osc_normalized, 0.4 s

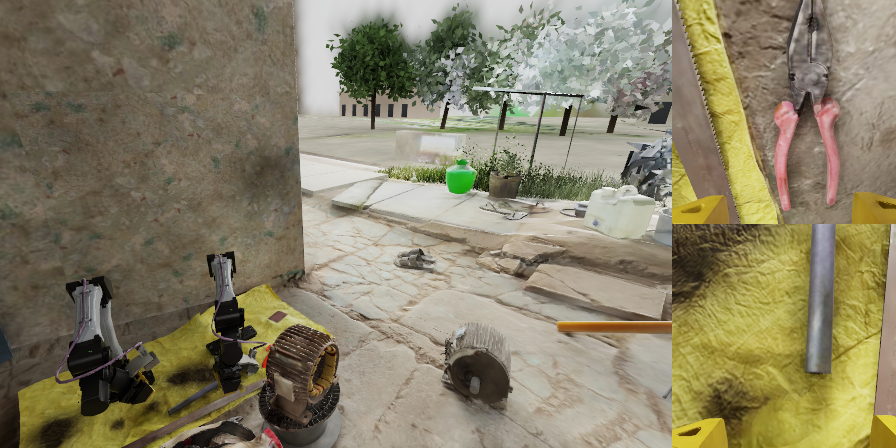R 175 -136 142, -10 61 -78, 99 14 -1, 49. L 313 49 122, 9 -26 -96, 99 -7 11, 44. Camera 1119 -184 948, -71 61 -34, 65 76 0

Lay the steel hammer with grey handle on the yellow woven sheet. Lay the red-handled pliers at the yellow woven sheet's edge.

done
